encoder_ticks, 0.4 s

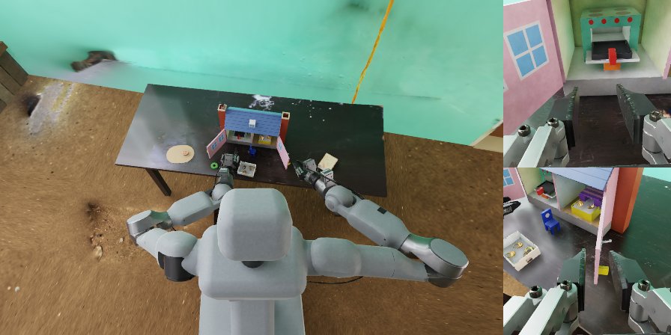R joints 33 -5 -87 135 81 -11 16, 455 -201 191, 78 38 -50, 44 -90 0, 23. L joints 30 -51 40 -102 -54 -3 -51, 605 99 64, 96 -10 -27, -10 -99 0, 32. Camera -142 7 1274, 47 -1 -88, 0 -100 1
2420,1990,1056,3586,2970,1920,2230,23,2387,1470,2507,888,1434,2012,1465,32

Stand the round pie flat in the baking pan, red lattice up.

2420,1990,1056,3586,2970,1920,2230,24,2440,1518,2483,816,1426,2013,1406,46
